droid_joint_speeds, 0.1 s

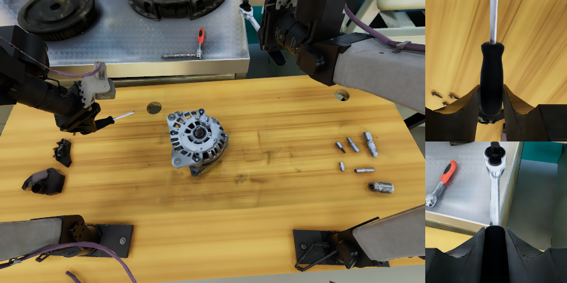R joints 21 101 73 11 3 3, 506 -129 207, 91 28 -30, 29 -96 -3, 24. L joints 7 85 65 -58 18 68, 283 326 107, 22 -28 -94, -88 -47 -6, 25. Camera 43 -16 541, 41 3 -91, 3 -100 -3

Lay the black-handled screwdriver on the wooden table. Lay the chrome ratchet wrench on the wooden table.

[-0.22, -0.34, -0.44, 0.00, -0.59, -0.18, 1.00, 0.02, 0.11, -0.30, 0.38, -0.01, -0.02, 1.00]
